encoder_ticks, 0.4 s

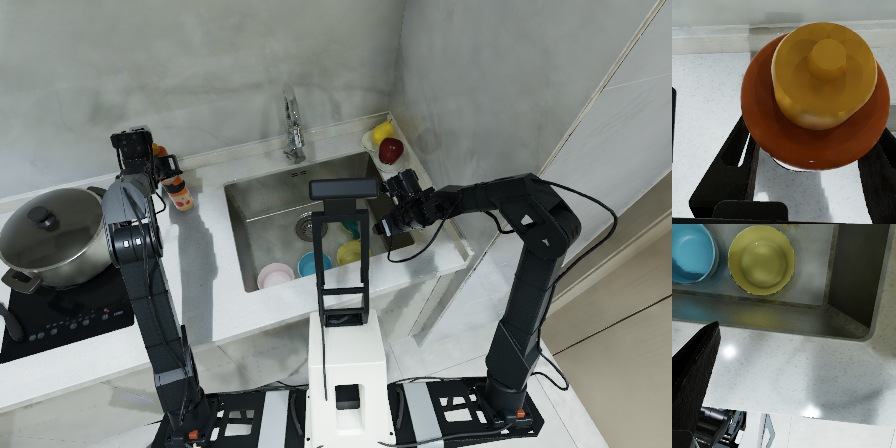R joints 41 86 -63 13 -25 6, 355 -148 330, 44 16 -88, 33 -94 0, 100. L joints 19 96 -88 -1 -10 -4, 540 454 391, 78 14 -62, 18 -98 0, 47. Camera -157 27 1131, 54 -3 -84, -6 -100 0
2514,3025,1331,2192,1766,2121,100,2266,3143,1049,2035,1931,2007,47

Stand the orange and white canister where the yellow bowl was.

2514,3025,1331,2192,1766,2121,101,2269,3131,1039,2029,1930,2004,2
